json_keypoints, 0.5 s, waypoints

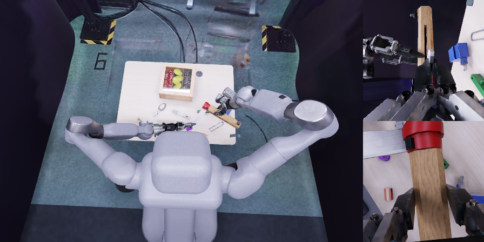R 416 -196 168, 9 34 -94, 88 -47 -9, 40. L 327 -68 168, 22 -97 -12, -1 12 -99, 4. Camera -40 0 1374, 30 1 -95, 4 -100 0
{"right": {"points": [405.4, -236.8, 280.2, 389.4, -182.0, 170.4, 441.9, -210.2, 165.0]}, "left": {"points": [301.1, 48.7, 182.4, 327.2, -66.1, 156.2, 327.6, -69.0, 180.1]}}

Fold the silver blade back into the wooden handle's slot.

{"right": {"points": [400.5, -226.9, 283.0, 409.1, -181.4, 171.8, 424.4, -194.1, 169.6]}, "left": {"points": [297.2, 2.5, 178.4, 328.5, -111.5, 155.6, 328.8, -113.7, 175.4]}}
